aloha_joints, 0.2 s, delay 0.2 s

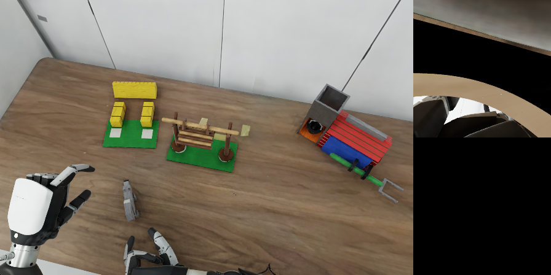R joints -30 -20 83 -10 -152 6 -8, 263 131 49, 84 53 -4, -53 81 -25, 35, tips -9 127 179, -7 184 173, -12 129 110, -34 125 105, -51 127 109. L joints 24 21 4 -42 55 4 2, 327 247 165, 64 -48 -60, 64 -11 76, 47, tips 55 122 171, 51 190 164, 41 132 105, 62 129 97, 78 128 96. Camera 169 -42 764, 46 10 -88, 22 -98 0
[0.418, 0.374, 0.069, -0.729, 0.967, 0.062, 0.031, 0.46, 0.055, 0.122, 0.171, 0.051, 0.190, 0.164, 0.041, 0.132, 0.105, 0.062, 0.129, 0.097, 0.078, 0.128, 0.096, -0.518, -0.353, 1.446, -0.175, -2.659, 0.097, -0.139, 0.35, -0.009, 0.127, 0.179, -0.007, 0.184, 0.173, -0.012, 0.129, 0.110, -0.034, 0.125, 0.105, -0.051, 0.127, 0.109]

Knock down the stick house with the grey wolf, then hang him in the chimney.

[0.418, 0.374, 0.069, -0.729, 0.967, 0.062, 0.031, 0.49, 0.055, 0.122, 0.171, 0.051, 0.190, 0.164, 0.041, 0.132, 0.105, 0.062, 0.129, 0.097, 0.078, 0.128, 0.096, -0.539, -0.294, 1.496, -0.116, -2.662, 0.137, -0.065, 0.42, -0.009, 0.128, 0.179, -0.007, 0.183, 0.173, -0.012, 0.129, 0.110, -0.034, 0.125, 0.105, -0.051, 0.127, 0.109]
